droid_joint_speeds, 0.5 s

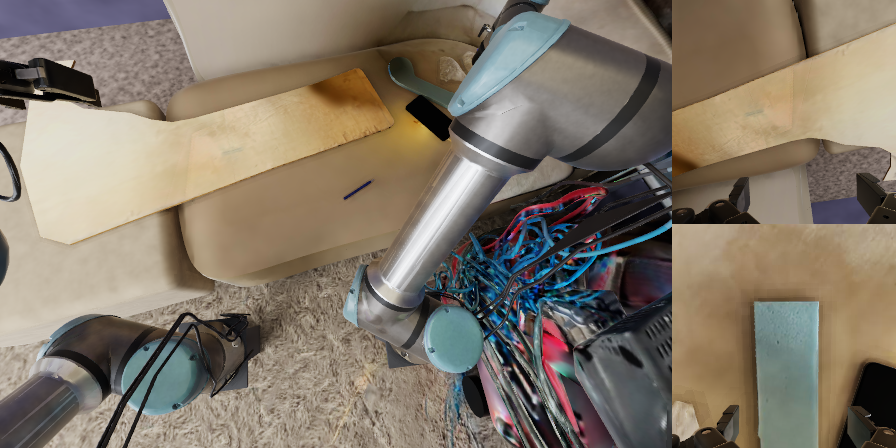R joints 58 -53 81 -118 -90 -87, 666 -517 48, 1 1 -100, -82 58 0, 88. L joints 71 -126 111 -102 -81 -16, 379 306 414, 47 1 -88, 1 100 2, 88. Camera 77 -11 743, 28 -9 -96, -11 -99 6

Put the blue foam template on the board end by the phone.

[0.00, -0.01, 0.01, -0.01, 0.00, 0.00, 0.00, 0.00, 0.00, 0.00, 0.00, 0.00, 0.00, 0.00]
